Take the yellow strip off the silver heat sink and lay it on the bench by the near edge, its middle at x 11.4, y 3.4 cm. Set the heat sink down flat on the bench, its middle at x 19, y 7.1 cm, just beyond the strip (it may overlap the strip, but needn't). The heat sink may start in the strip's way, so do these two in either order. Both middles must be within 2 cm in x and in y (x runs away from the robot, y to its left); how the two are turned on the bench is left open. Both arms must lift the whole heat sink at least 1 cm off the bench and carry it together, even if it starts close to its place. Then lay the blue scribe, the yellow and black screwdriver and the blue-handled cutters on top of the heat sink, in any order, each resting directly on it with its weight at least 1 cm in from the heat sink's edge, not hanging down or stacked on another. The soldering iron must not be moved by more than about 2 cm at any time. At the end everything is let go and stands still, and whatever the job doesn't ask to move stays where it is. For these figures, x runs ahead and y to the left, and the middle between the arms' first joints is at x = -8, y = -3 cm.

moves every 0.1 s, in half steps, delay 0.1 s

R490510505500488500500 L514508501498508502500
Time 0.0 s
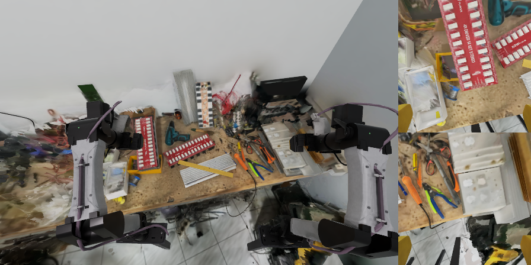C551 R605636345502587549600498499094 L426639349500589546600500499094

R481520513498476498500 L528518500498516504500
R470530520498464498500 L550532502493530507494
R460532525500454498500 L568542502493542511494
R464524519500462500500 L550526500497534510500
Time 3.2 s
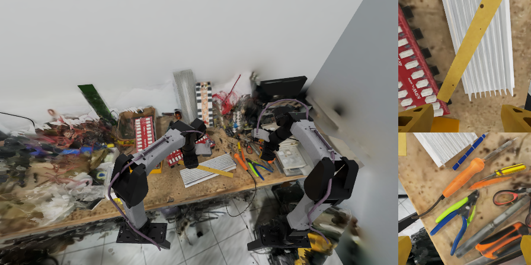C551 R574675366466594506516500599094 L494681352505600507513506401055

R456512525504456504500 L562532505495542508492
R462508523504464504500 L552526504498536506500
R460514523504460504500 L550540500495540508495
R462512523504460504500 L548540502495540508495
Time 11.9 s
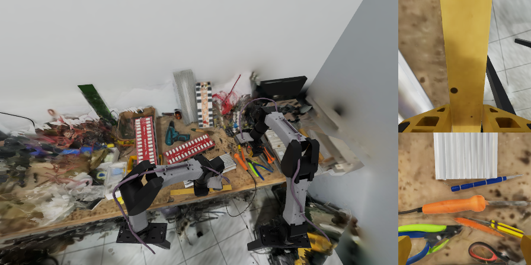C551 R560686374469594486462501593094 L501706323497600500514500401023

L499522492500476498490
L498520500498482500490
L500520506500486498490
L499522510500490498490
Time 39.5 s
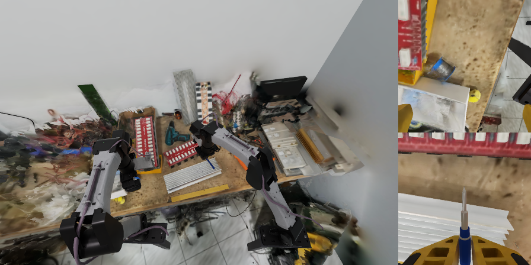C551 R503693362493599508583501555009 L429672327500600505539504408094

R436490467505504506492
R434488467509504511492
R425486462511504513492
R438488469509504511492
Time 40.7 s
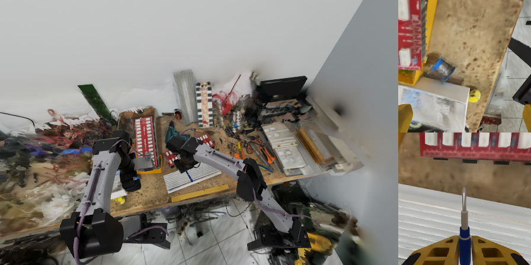C551 R480696349482597515584507554009 L429672327500600505539504408094

R496526498
R498526496498500494492
R498524496
R496524496
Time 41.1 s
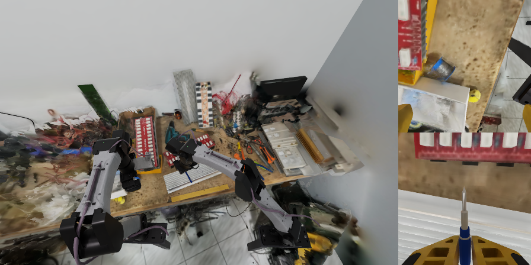C551 R480700349484598514584506554009 L429672327500600505539504408094

R494516496500500496492
R494516496
R494514498
R494514498
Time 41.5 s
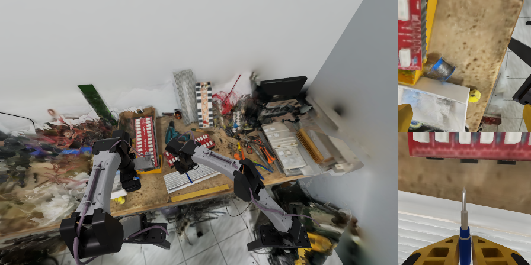C551 R480701349484598514584506554009 L429672327500600505539504408094

R494514498
R494514498
R494514498
R494514498
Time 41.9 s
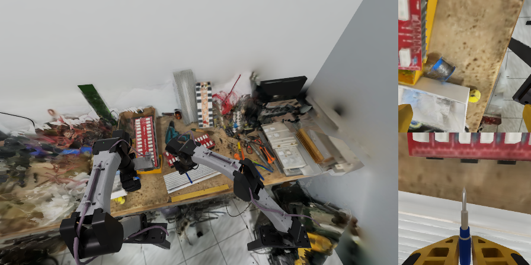C551 R480701349485598514584505554009 L429672327500600505539504408094

R494514498
R494514496
R494514496
R496514498498500500522
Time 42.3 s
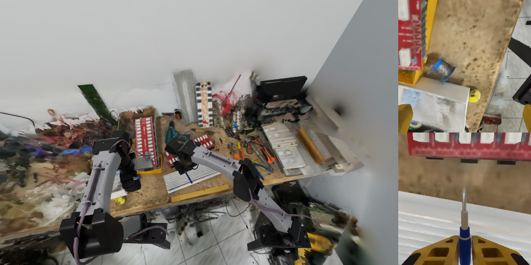C551 R480701349485598514584505554011 L429672327500600505539504408094

R496514498498500500522
R496510496498500500516
R496496498
R496494500
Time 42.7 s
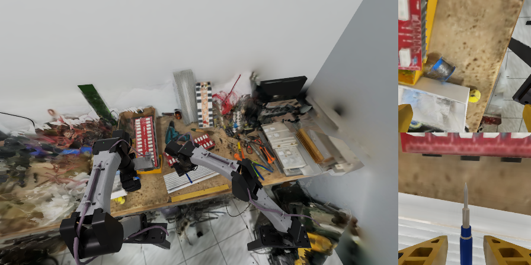C551 R479703348486598513584504554029 L429672327500600505539504408094

R496492500
R492484501504500504500
R490476505505500508500
R487458507507500513500
R487440507509500515500
R503410516509504515500
R516378523511508519500
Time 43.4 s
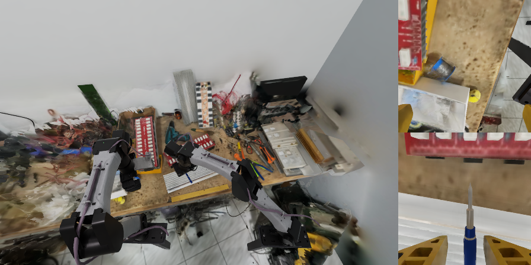C551 R479703349485598514584505554029 L429672327500600505539504408094

R541380537509512515500
R562390549507514509500
R582420557502516500500
R567448544500512498500
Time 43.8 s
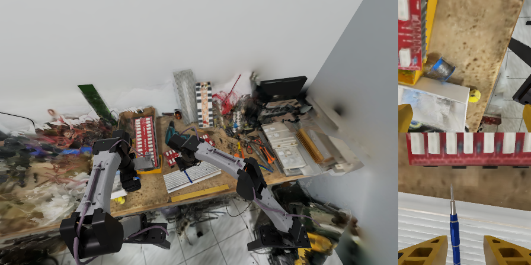C551 R486694354485598516588505548029 L429672327500600505539504408094

R563458539500510500500
R567458540500508500500
R579460539498508498500
R566452533502506502500
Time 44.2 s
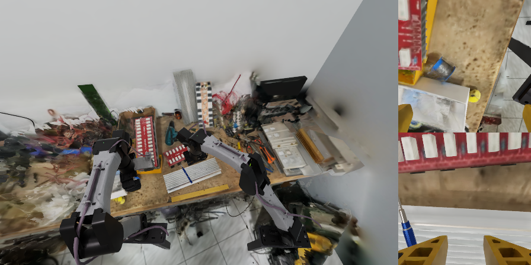C551 R496696360491599513591502541029 L429672327500600505539504408094

R565448535504506504500
R567448536505506506500
R573450542507506507500
R561450535507504509500
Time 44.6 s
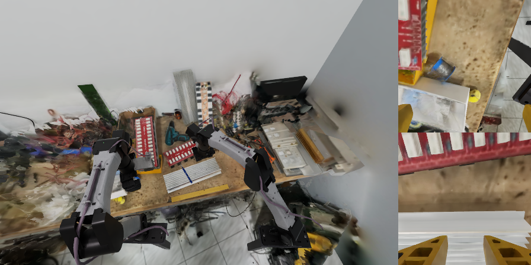C551 R508697367494599512594501534029 L429672327500600505539504408094

R563452535507504507500
R565452535505504506500
R571454540505506506500
R559454535507504509500
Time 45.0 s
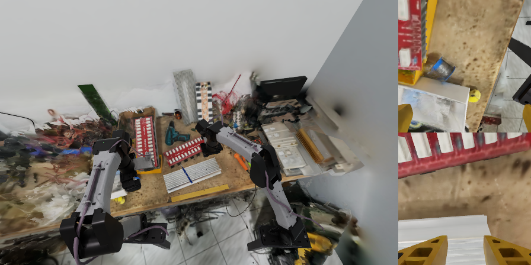C551 R517697372496599512596500530029 L429672327500600505539504408094

R559454535507506509500
R563454535507504507500
R569454540507506507500
R558454533507504507500
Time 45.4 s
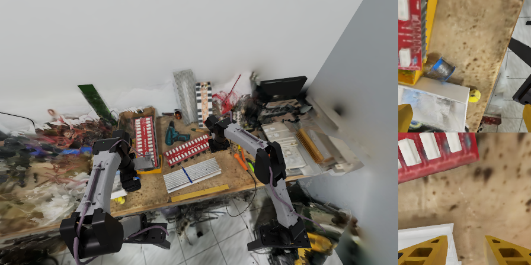C551 R529698380498599512597500523029 L429672327500600505539504408094

R560454533507504507500
R563456535507504507500
R571458540507506507500
R558458533507504507500
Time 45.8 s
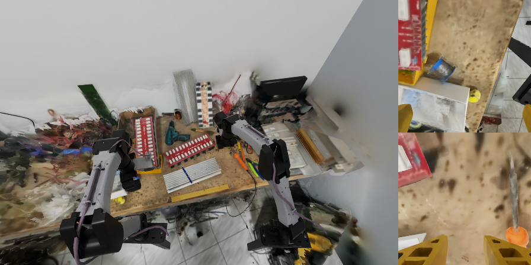C551 R539698385499599512599499517029 L429672327500600505539504408094

R557462535507504507500
R559464539507504507500
R567466546507506507500
R553466540507504507500
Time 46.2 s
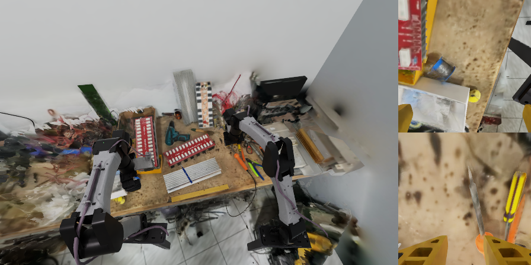C551 R550696391499599514599499511029 L429672327500600505539504408094

R553488538506504504500
R550512532502504502500
R548522530500504502500
R542516529502504504500
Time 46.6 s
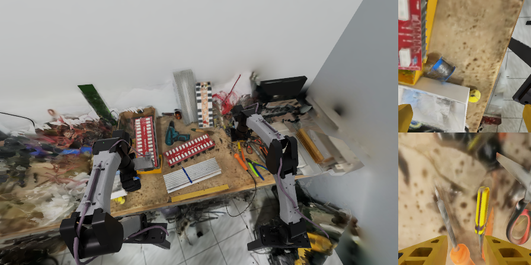C551 R557700395500599514600499507029 L429672327500600505539504408094

R526512522504502504500
R511508517506500504500
R504512506
R502520496500500504500
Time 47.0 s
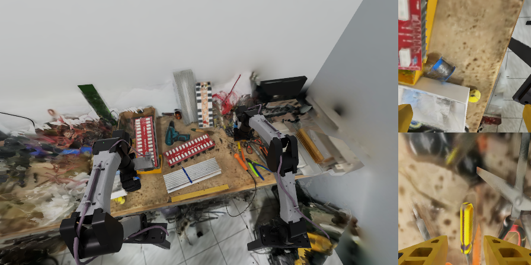C551 R560703399500599517600499504029 L429672327500600505539504408094

R503522490
R503518492
R502514494
R502516494498500502500
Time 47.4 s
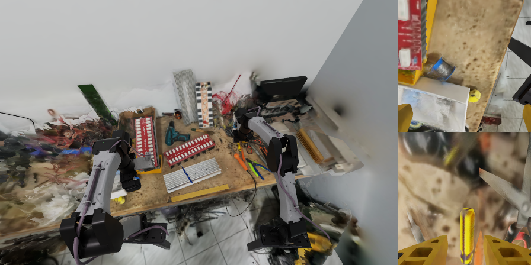C551 R560706399500599517600499504029 L429672327500600505539504408094

R503516492
R505512492
R504504494
R504500494
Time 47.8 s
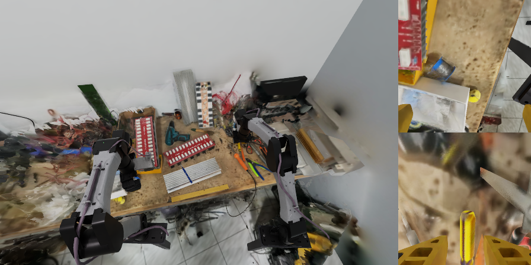C551 R560708399500599516600499504029 L429672327500600505539504408094

R502498496
R502498496
R504498496
R504498496
R504498496
R504498496
R504498496
R504498496
R502498496
R500498496
R500494498
R500494498
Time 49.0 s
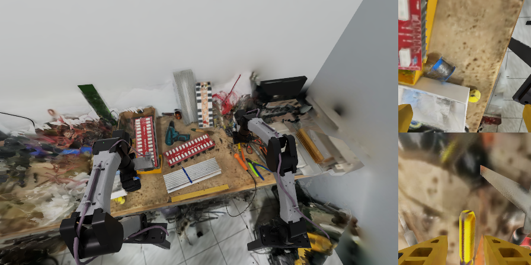C551 R560709398500599515600499504030 L429672327500600505539504408094

R500494498
R500494498
R500494498
R500494498
R500494498
R500492498
R498492500
R500492500
R500492500
R498492500
R500496502
R502502504502502504500
R502504504
R504512500
R504516498
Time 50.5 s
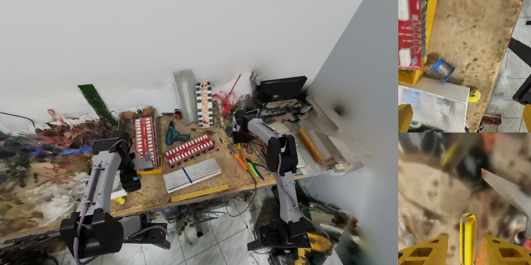C551 R560710399500599517600499504030 L429672327500600505539504408094

R506516498
R506518496
R506518498
R504516496498504502500
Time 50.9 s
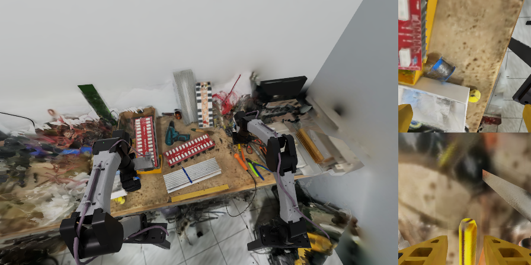C551 R560713399500599517600499503030 L429672327500600505539504408094

R504516496
R504516496
R504516498
R504518496
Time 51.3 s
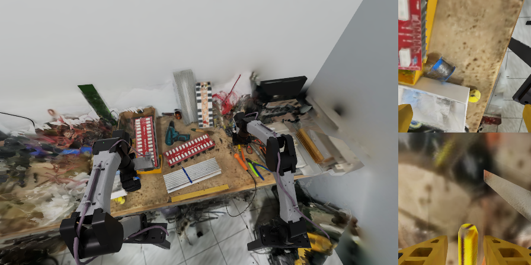C551 R560715399500599517600500503030 L429672327500600505539504408094

R504520494
R500500500500500500500
R500500500500500500500
hold
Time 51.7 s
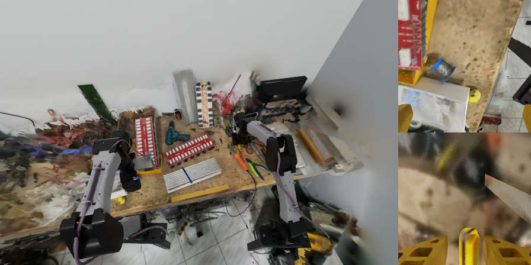C551 R560715400500598518600500503030 L429672327500600505539504408094

hold
R500500500500500500470
R500500500500500500470
R502500500500500500486
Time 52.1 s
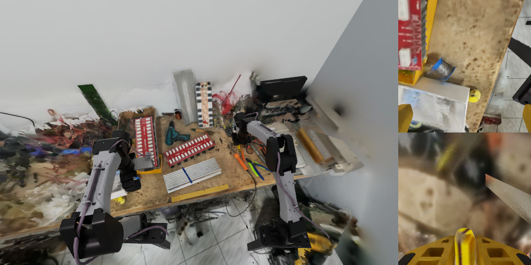C551 R560715400499598518600500503015 L429672327500600505539504408094

R502500500500500500486
R502500500500500500486
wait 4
R500492504
R497484508
R497464510
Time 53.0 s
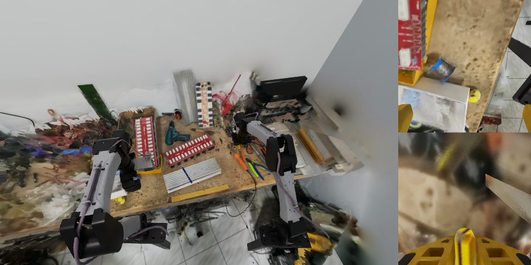C551 R560715400499598517600500503015 L429672327500600505539504408094

R495444514
R493406515
R489376517508500503490
R468390501510498503490
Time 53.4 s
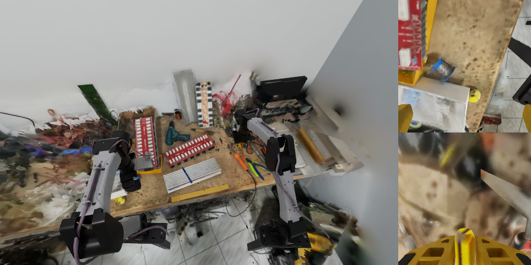C551 R560703399501599514600499503015 L429672327500600505539504408094

R447414486510496505490
R433432464506494502490
R420432453508494503490
R420430453512496505490
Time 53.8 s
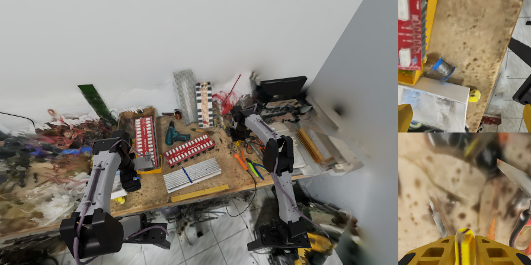C551 R550701393500599512600499507015 L429672327500600505539504408094

R426434448512498503490
R449440466512500503490
R449446466512500503490
R445450463512500503490
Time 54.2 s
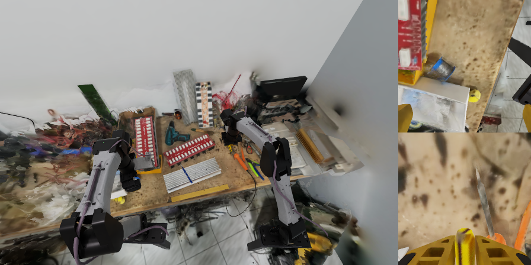C551 R540699386500599512600499510015 L429672327500600505539504408094

R433448454512500503490
R445446465512500505490
R445446465512500505490
R443446463512500505490
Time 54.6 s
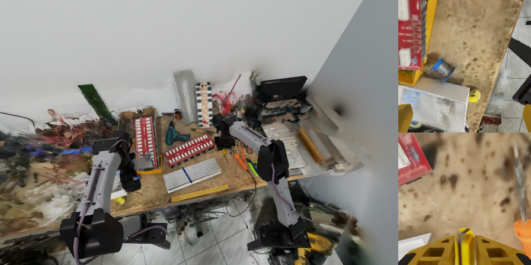C551 R531699380500599511599498512014 L429672327500600505539504408094

R435448455512500505490
R445448461510500505490
R445448461510500505490
R445446461510500505490
